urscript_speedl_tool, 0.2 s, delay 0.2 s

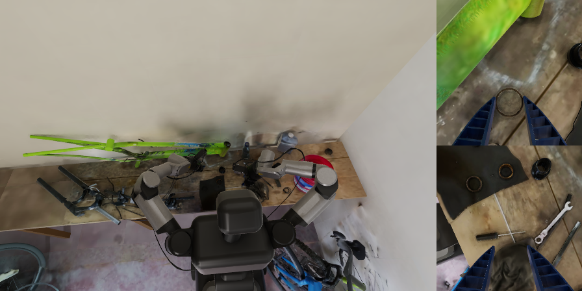R 136 1165 442, -29 95 8, 28 0 96, 45. L -134 1256 593, 36 85 37, 71 0 -70, 38. Camera 1293, -1 86 51, 100 2 0

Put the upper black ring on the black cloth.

speedl(in_tool([0.000, 0.000, 0.000, 0.00, 0.00, 0.00]), a=5) # right
rq_move(142) # right
speedl(in_tool([-0.047, 0.166, -0.045, -0.10, -0.04, 0.17]), a=5) # left
rq_move(186) # left
